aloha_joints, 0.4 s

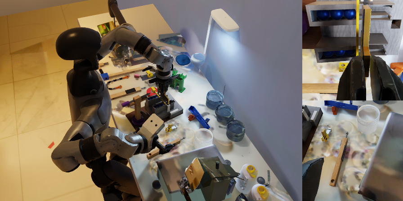R joints 71 -62 -97 -31 86 49 42, 171 -269 234, 72 34 -60, 41 -91 -2, 81. L joints -134 19 -121 23 93 -56 51, 288 9 135, 2 -2 -100, 98 19 1, 6. Camera -43 -771 1028, 22 63 -75, 94 -33 0
[-2.347, 0.338, -2.116, 0.398, 1.625, -0.978, 0.896, 0.07, 1.231, -1.083, -1.689, -0.541, 1.509, 0.863, 0.728, 1.00]

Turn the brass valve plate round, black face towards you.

[-2.342, 0.338, -2.137, 0.407, 1.624, -0.976, 0.901, 0.00, 1.231, -1.083, -1.689, -0.541, 1.509, 0.863, 0.728, 1.00]
